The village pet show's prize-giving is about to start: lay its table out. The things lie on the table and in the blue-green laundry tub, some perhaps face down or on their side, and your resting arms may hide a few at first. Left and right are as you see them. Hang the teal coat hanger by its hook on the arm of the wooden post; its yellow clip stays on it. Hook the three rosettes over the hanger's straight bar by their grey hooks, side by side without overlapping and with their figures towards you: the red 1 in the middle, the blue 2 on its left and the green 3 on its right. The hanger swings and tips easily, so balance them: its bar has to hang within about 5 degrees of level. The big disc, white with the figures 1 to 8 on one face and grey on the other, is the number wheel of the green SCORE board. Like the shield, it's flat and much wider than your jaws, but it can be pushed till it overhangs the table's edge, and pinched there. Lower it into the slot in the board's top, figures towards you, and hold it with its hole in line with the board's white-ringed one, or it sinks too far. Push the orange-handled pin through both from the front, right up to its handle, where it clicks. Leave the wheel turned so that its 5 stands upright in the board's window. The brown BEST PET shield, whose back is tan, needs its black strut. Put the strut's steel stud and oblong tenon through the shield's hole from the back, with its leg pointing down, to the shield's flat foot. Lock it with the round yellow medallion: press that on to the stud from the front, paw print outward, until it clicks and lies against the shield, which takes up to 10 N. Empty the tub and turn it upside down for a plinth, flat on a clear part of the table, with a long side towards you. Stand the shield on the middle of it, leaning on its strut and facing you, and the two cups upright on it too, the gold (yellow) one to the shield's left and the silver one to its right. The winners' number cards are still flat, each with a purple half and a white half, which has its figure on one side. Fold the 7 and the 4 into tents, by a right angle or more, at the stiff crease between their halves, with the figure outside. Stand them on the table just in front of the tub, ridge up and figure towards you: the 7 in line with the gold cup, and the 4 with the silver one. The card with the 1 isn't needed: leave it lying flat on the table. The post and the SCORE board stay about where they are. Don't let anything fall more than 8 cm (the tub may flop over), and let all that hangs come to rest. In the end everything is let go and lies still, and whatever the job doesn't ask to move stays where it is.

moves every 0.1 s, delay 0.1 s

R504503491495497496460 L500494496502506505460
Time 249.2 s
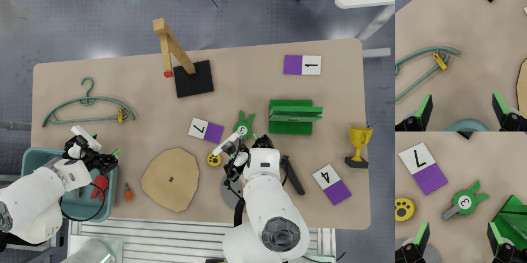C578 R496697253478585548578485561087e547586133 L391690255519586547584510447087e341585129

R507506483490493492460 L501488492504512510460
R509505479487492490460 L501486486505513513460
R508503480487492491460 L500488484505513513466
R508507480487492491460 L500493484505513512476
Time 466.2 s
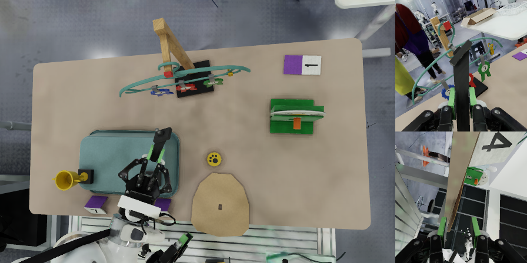C578 R451715177562508578487403520040e480623148 L445653251526520594589533468021e337585141

R503504497507503503500 L481485501507499499490
R504502497507503503500 L483486502507500500490
R505501497509504505500 L480482506509499500490
R506503496511505505500 L471475508511498499490
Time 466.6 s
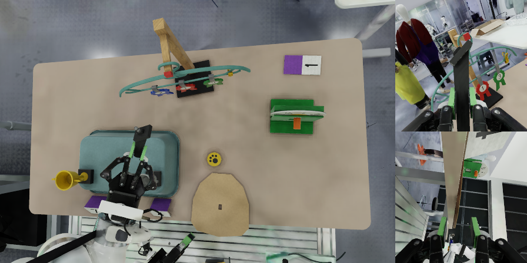C578 R453716176565504576495401509040e478625147 L436646253525509597590536474021e331586137

R503504496507503503500 L481485502506499499490
R500501498 L484486503506499499490
L480482506509499500490
L473478506510498500490
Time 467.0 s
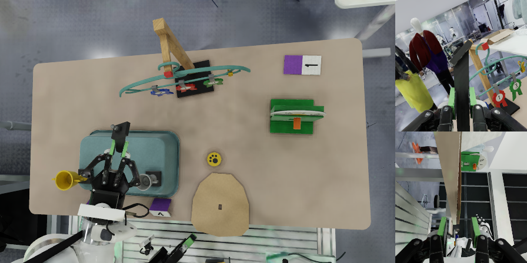C578 R455717175569500573500400500040e476628146 L426637256522496597590538481021e325587133

L481486502506499500490
L487488502505500499490
L488489504506499500490
L485489503505499500490
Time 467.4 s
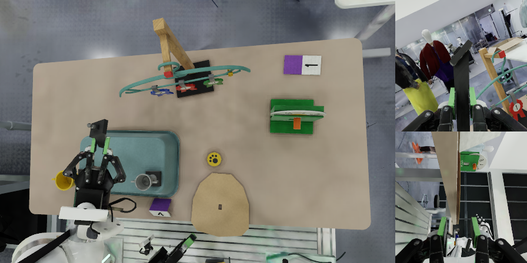C578 R455717175569500573500400500040e477628146 L418631258520486597591540487021e320589130

L490490500504500499490
L492492501503500499490
L493495502503499500490
L494495501
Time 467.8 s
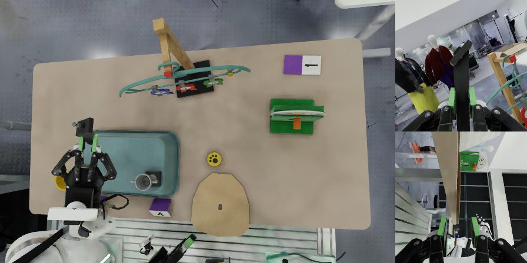C578 R455717175569500573500400500040e477628146 L414627258519481596591540490021e318590128

L494494500503500500490
L493494501
L494495501503500500490
L497497500
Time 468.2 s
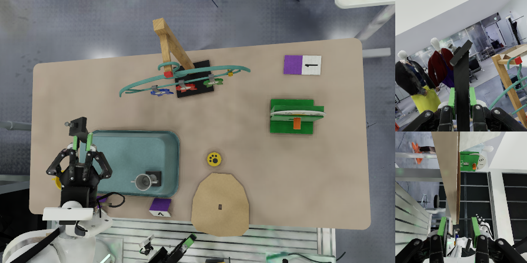C578 R455717175569500573500400500040e477628146 L412625259519478596591540492021e317590128

hold
hold
hold
hold
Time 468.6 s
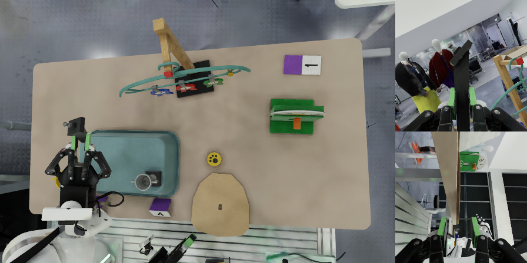C578 R455717175569500573500400500040e477628146 L411625259518477596591541492021e317590128

hold
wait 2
R507500507
R513500513
R515500516
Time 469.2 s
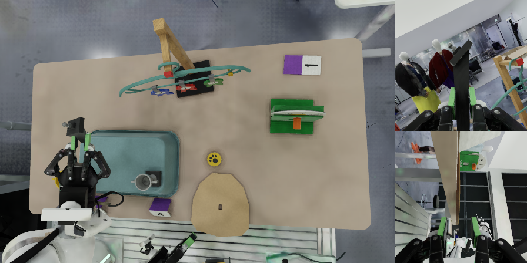C578 R456717176569499573499400500040e477628147 L411625259519477595591541492021e317590127

R512500512
R506500505
R505501504
R506500506
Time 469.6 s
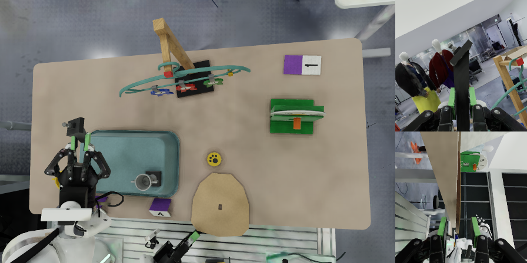C578 R460717180569499573499400500040e479625149 L411625259519477595591541492021e317590127

R507500507
R507500506
R506500505
R506500505
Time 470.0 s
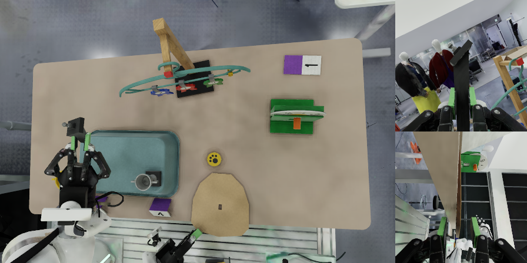C578 R462717183569499573499400500040e480624150 L411625259519477595591541492021e317590127

R504500505
R502500503
hold
hold
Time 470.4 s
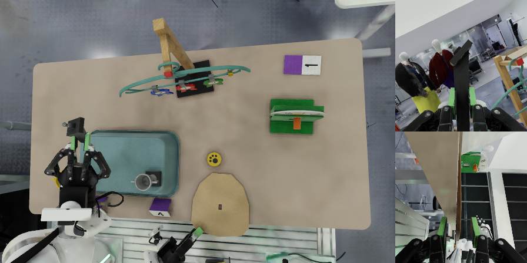C578 R463717184569500573500400500040e481623150 L411625259519477595591541492021e317590127

hold
R501500500500500500460
R501500500500500500460
R501500500500500500463
R500500500500500500473
